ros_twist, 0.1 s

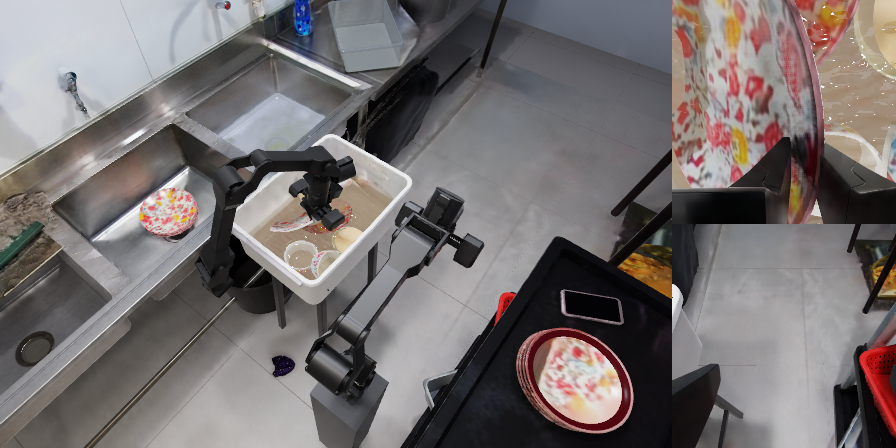R 350 -234 284, 76 -1 -65, -1 -100 0, 86. L 316 137 50, -11 9 -99, -17 -98 -7, 7. Camera -224 -353 1062, 46 34 -82, 60 -80 0

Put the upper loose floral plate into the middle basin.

right_twist: {linear: {x: 0.000, y: 0.000, z: 0.000}, angular: {x: 0.00, y: 0.00, z: 0.00}}
right_gripper: {position: 0.086}
left_twist: {linear: {x: 0.001, y: 0.021, z: 0.057}, angular: {x: 0.03, y: 0.01, z: -0.02}}
left_gripper: {position: 0.002}
